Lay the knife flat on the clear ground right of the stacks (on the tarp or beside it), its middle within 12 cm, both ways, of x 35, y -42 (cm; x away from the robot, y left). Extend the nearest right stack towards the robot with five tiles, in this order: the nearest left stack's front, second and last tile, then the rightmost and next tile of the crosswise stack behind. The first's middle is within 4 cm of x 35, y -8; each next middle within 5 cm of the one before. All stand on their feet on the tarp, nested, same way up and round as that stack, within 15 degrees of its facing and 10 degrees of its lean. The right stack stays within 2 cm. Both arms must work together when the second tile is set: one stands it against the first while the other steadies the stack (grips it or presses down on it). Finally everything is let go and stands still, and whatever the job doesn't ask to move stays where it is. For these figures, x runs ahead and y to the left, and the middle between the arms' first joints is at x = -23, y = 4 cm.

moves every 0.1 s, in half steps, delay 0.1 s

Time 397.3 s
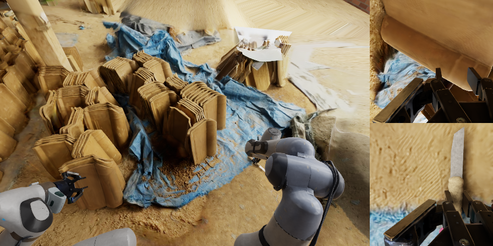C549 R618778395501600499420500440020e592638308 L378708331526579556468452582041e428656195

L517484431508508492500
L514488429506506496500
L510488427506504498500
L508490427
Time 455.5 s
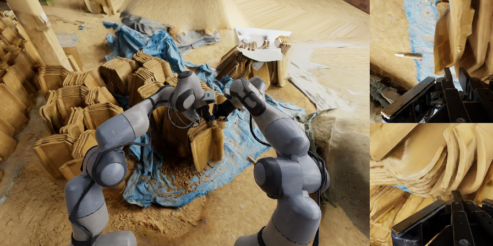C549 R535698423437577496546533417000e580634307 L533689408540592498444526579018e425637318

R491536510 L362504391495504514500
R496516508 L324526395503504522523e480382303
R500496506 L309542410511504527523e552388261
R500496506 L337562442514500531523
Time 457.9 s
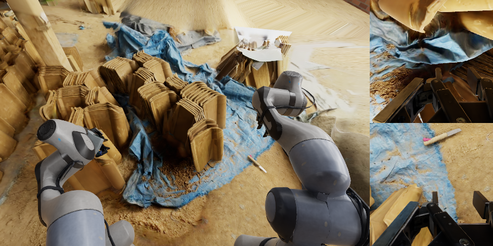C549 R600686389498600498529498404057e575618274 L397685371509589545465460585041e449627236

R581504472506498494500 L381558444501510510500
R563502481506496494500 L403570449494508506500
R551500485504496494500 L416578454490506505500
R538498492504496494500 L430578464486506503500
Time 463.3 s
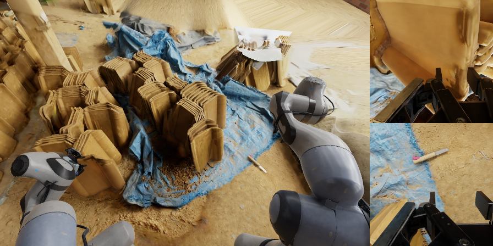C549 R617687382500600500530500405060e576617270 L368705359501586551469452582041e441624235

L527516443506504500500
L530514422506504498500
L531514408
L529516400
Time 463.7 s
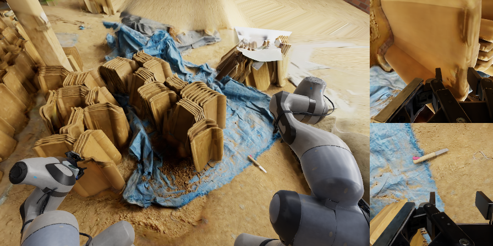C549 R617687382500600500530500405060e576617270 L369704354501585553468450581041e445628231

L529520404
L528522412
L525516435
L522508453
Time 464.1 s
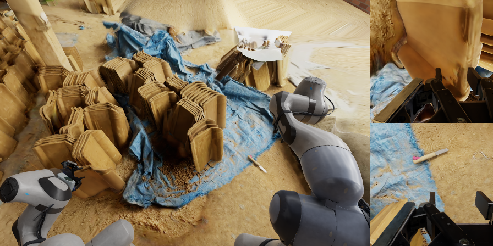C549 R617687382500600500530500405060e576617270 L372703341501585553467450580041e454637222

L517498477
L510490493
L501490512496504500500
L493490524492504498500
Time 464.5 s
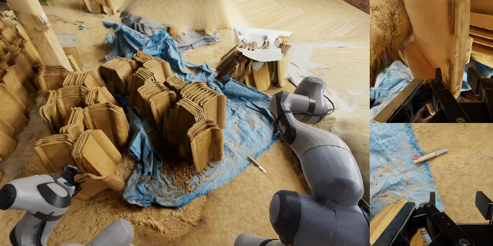C549 R617687382500600500530500405060e576617270 L374703337502585552468451581041e458641220

L490498535482502495500
L486504541474502491500
L486506541475502489500
L486512539471502487493
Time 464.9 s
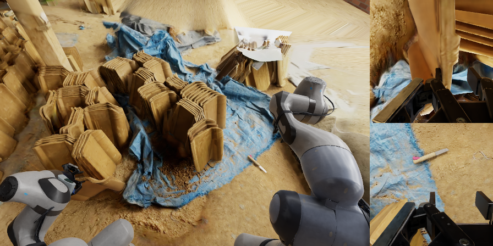C549 R617687382500600500530500405060e576617270 L374703338503589545467458585041e456637224

L486516533469502486493
L485516527471502487493
L485516525469502486493
L485518523465502486494
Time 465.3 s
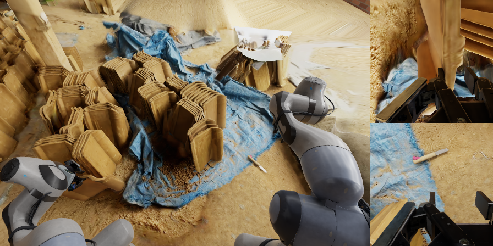C549 R617687382500600500530500404060e576617270 L374705340508594534466471589034e451630231

L485516521465502486488
L483514525467502488494
L483512527477502489491
L483508527488502493500
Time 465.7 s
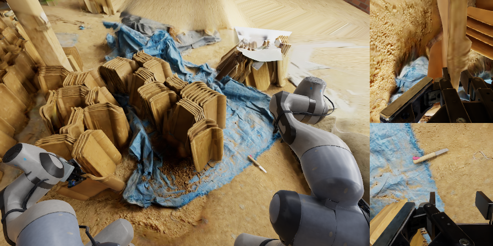C549 R617687382500600500530500404060e576617270 L374706340514597518464488593022e445624239

L485506523494502496500
L489504517
L491502514
L493502514
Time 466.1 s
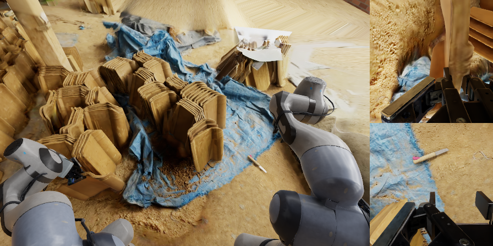C549 R617687382500600500530500404060e576617270 L373707341516598515464492593019e441622243

L493502514
L493502512
L495502510
L496502506
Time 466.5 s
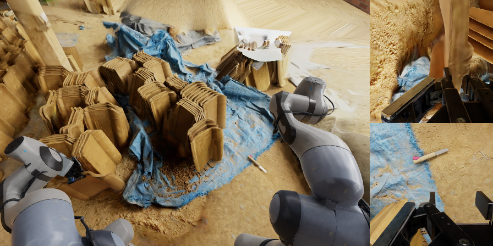C549 R617687382500600500530500404060e576617270 L372707342516598514465492593019e440621245

L498502502500500500482
L500502500502500500482
L502500498502500500483
L502500498502500500492
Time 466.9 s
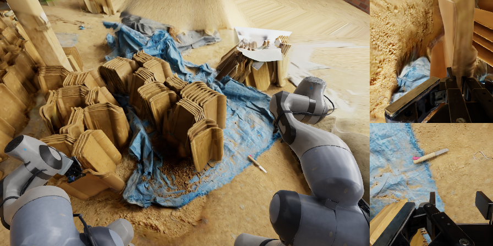C549 R617687382500600500530500404060e576617270 L372707343517598514465493593009e439621246

L502500498502500500491
L502500498502500500491
hold
hold
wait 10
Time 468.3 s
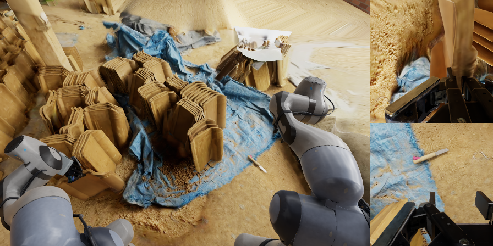C549 R617687382500600500530500404060e576617270 L372707343517598514465493593009e440621246

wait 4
L502492500
L502484498
L504458494496500498491
L503434490
L505398486490500497491
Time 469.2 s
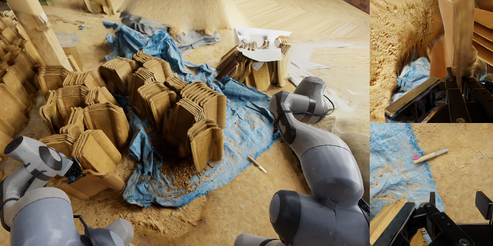C549 R617687382500600500530500404060e576617270 L372707342517598514465493593010e440621245

L505364484486498497491
L509322488480496497492
L510294495476494499492
L554316507478492501492
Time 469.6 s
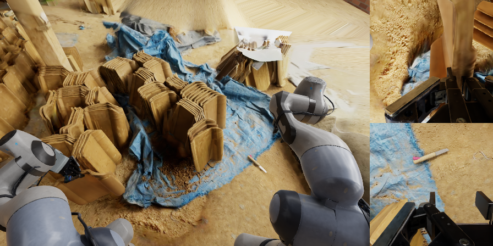C549 R617687382500600500530500404060e576617270 L376694338523597506465503594009e440621245

L595354515482490503492e499504486
L633404523484490503492e512512469
L663436524488490503492
L679448519492488500492
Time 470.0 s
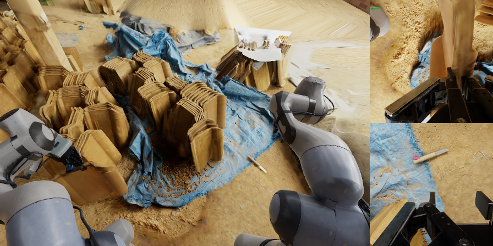C549 R617687382500600500530500404060e576617270 L391682340523597497462512592009e442622243

L685452515494486500492
L683454509496486500492
L678454505496486500492e520524453
L676456505496486500492e510520457
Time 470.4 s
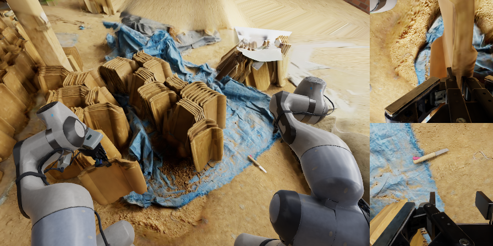C549 R617687382500600500530500404060e576617270 L415682343524597494458516589009e446625239

L677458507496486498492
L677464509496488498492
L677470513498488498492
L675476515500488498492
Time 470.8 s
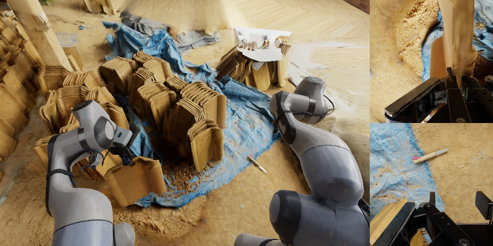C549 R617687382500600500530500404060e576617270 L445684344524597491454520586009e448628234

L675476519502488498492
L677476519504488498492e494498498
L677472519502488498492e488492507
L681470523502488496492
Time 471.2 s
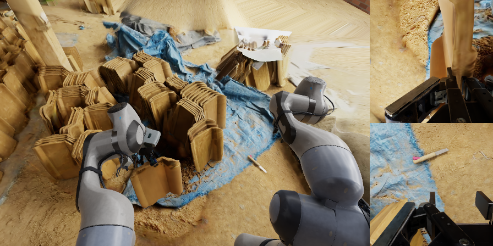C549 R617687382500600500530500404060e576617270 L469689346522597492449519584009e451629233

L686468531500490494492
L685466551497492490492
L684464571497494488492
L679462593495496486492
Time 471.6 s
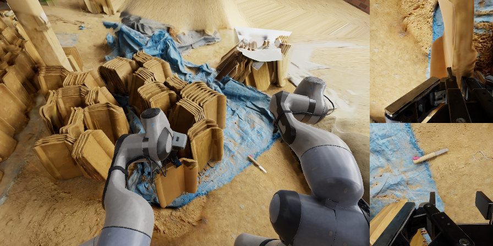C549 R617687382500600500530500404060e576617270 L493695348519598495445515582009e452628237

L674460611495498484492e455436683
L672456621495498484492e433438716
L646460611493500486492
L629432596493500480492
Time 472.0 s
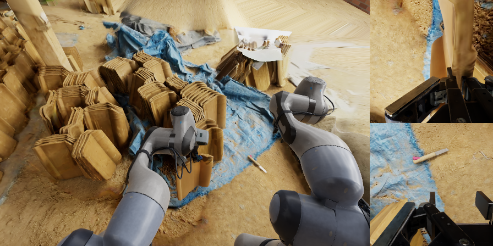C549 R617687382500600500530500404060e576617270 L512703359517599496443513581009e452624252

L610406580495500476492
L602414573495500474492
L620430580499500476492e585544560
L611444598503500484492
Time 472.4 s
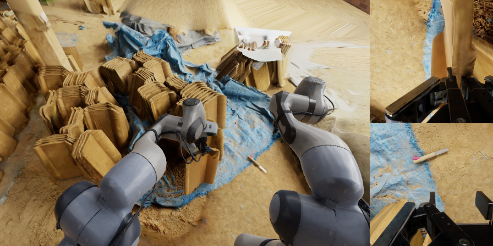C549 R617687382500600500530500404060e576617270 L522703369521597491444520580009e447622274

L596458613508502494492
L568466615510504499492
L549458606510506499492
L540456582508506496491
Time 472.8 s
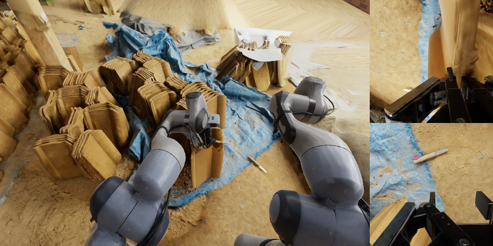C549 R617687382500600500530500404060e576617270 L529707383524596490443523579009e462630282

L536460576512502495491
L535460564512502495491
L539458554514502497491
L542454542514502497490
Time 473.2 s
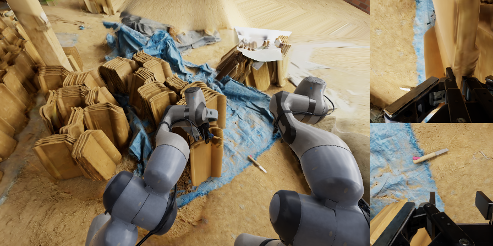C549 R617687382500600500530500404060e576617270 L528708391525596487444525579011e466635288

L544452534514502497490
L546450530514502497490
L545450528514500497490
L543452528514500497490
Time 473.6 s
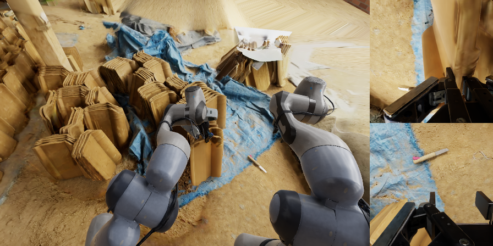C549 R617687382500600500530500404060e576617270 L528708392524596487444524579011e467636290

L543452528514500495490
L543452528514500495490
L543452528514500495490
L543452526514500495490e485494513
L543452526514500495490e461482526
L543450526514500495490e436472535
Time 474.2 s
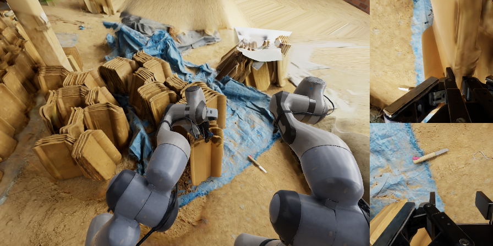C549 R617687382500600500530500404060e576617270 L528708393524596488445524580012e464635292

L543450518512498495490e420468540
L543448510512498493490
L540448508512498493490
L540448506512498493490
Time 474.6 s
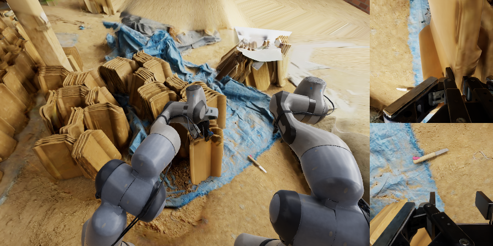C549 R617687382500600500530500404060e576617270 L528709395523596487445524580013e457633297

L544446504514496495490
L546446502514496495490
L544446502514496495490
L544446504514496495490
L544446504514496495490
L546438500514496495490
L550430495514496495490
L553416487514496495490
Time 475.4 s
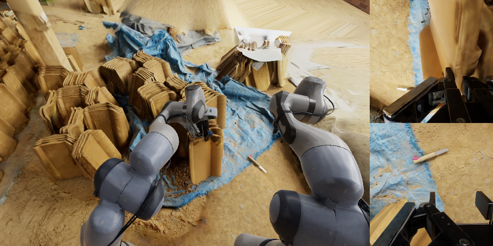C549 R617687382500600500530500404060e576617270 L528709395524596487445524580013e456633298

L559400481514496495490
L561394483516496493490
L558390489516496493490e498484470
L552388499518496491490e499486472
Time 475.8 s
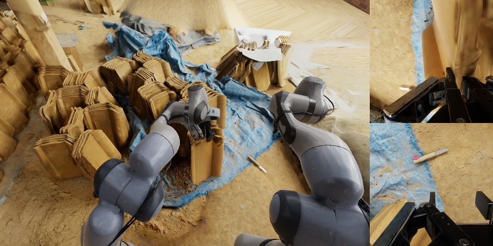C549 R617687382500600500530500404060e576617270 L532707392523597488445523580011e456632296

L547386510520494491490
L545382518521494489490
L543378524521492487491
L539378528521492487491
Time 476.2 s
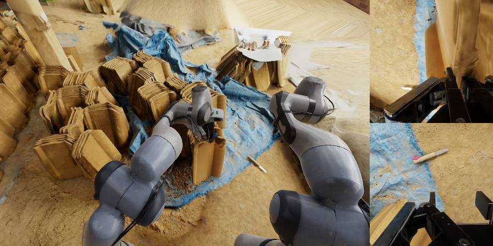C549 R617687382500600500530500404060e576617270 L534706390522597489446521581010e457632294

L540378530521492487491
L538378530521494487491
L536378532521494487491
L536378532521494487491
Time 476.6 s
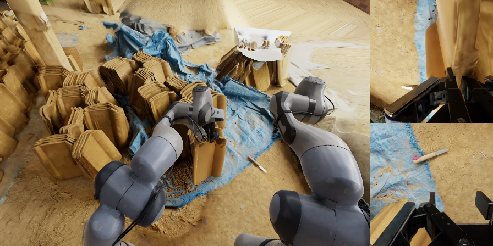C549 R617687382500600500530500404060e576617270 L534706390522597489445521581010e458632294

L534378532521494487491
L534378532521494487491
L534380532521494487491
L529388525517494489492
L523398513511496489492
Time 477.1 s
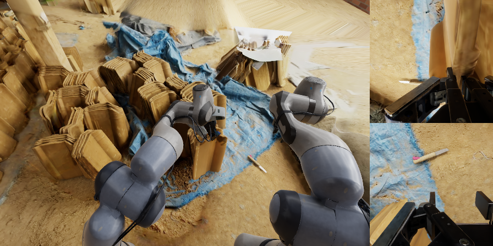C549 R617687382500600500530500404060e576617270 L536702393524597495444518581009e458632294

L520412497508500492492
L515432487504502494492
L507452484
L499468484
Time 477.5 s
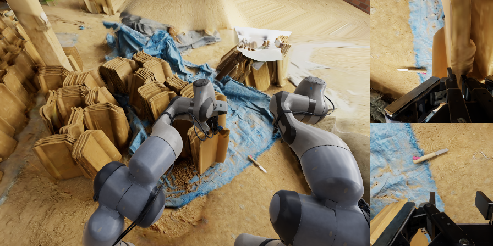C549 R617687382500600500530500404060e576617270 L539694395527596500443516581009e457631293

L495480488
L496492494
hold
hold
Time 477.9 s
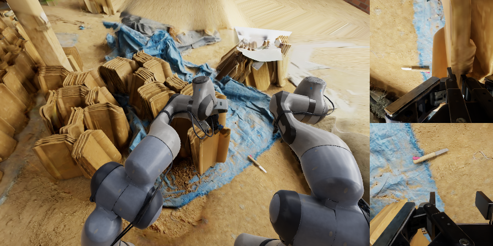C549 R617687382500600500530500404060e576617270 L539690393528596499444517581009e456630293

L502506502
L502506502
L502508502
L502512504
L500522506502502496492
L501530510502502492492
L501538514503504490492
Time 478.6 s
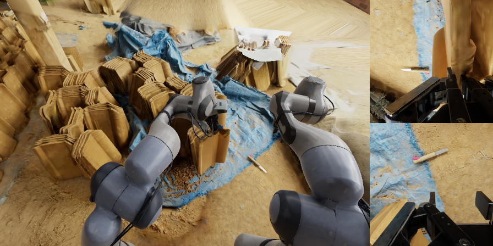C549 R617687382500600500530500404060e576617270 L538692394527596499443517581009e456630293

L501540514503506486492
L503536510503506484492
L504532508501508482492
L501526510501506484492
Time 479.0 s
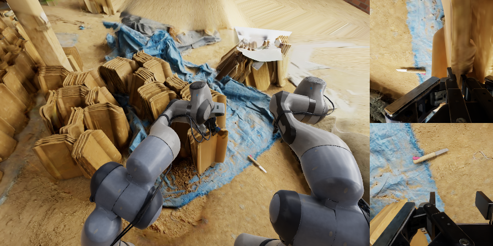C549 R617687382500600500530500404060e576617270 L537698396529596501444516582009e456630293

L495522516501506486492
L493518520499504488492
L491516524499504488492
L495516522499504490492
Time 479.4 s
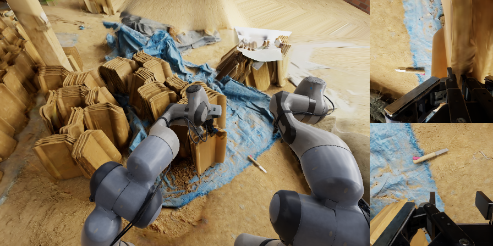C549 R617687382500600500530500404060e576617270 L535702398532595500446518582009e455630293

L499520520502504492492
L505522516502504494492
L507524514502502494492
L509524514502502494492
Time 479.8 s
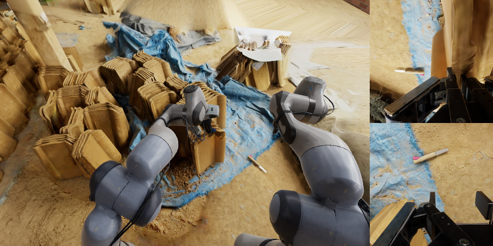C549 R617687382500600500530500404060e576617270 L534704399533595500446518582009e455630294

L507524512502502492492
L507522512502504492492
L507520510500504492492
L506518508500504492492
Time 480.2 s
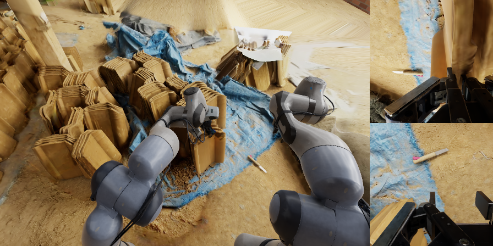C549 R617687382500600500530500404060e576617270 L534707400533595501446518582009e456631294

L508516508500502492492
L508518508502502492492
L508522508502502492492
L508526508502502492492
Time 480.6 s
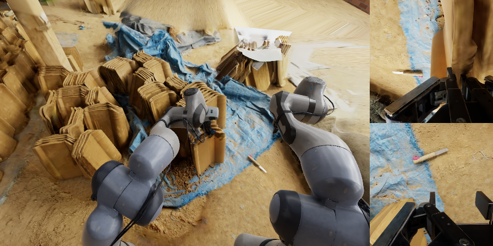C549 R617687382500600500530500404060e576617270 L534707400533594501446518582009e456631294

L506528506500504494492
L506528506500504494492
L506528506500504494492
L506528506500504494492
L506528506500504494492
L506528506500502494492
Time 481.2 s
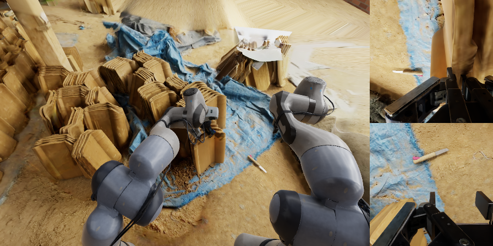C549 R617687382500600500530500404060e576617270 L534707400534594501447518583009e456631294

L506528504
L506528500
L508528498
L508528494
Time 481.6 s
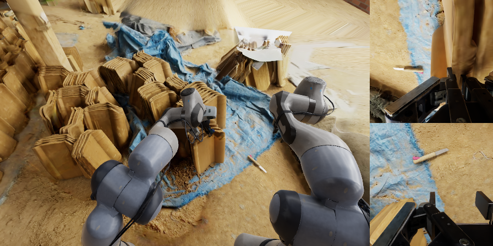C549 R617687382500600500530500404060e576617270 L534707402537593501447520583009e455631295

L508528494
L508528494
L506522494500502504514
L504514496500502504509
L502506498500502504509
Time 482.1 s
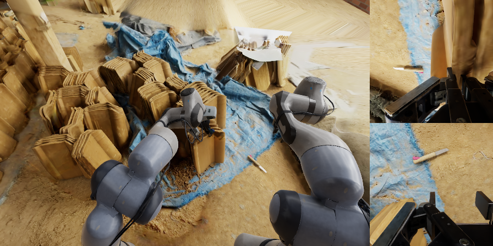C549 R617687382500600500530500404060e576617270 L534707402537593501448520583014e455631295

L496500496
L488494499
L484490499496502506500
L482486501496502506500
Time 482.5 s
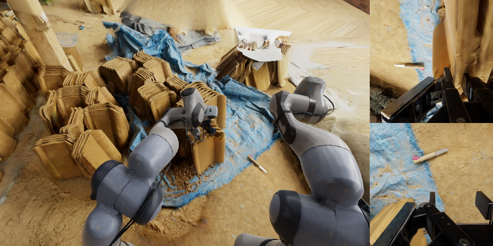C549 R617687382500600500530500404060e576617270 L536705402539592502448519583018e455631295

L480484499494500506500
L480478497494502508500
L480474495494502508500
L480462491495500510500
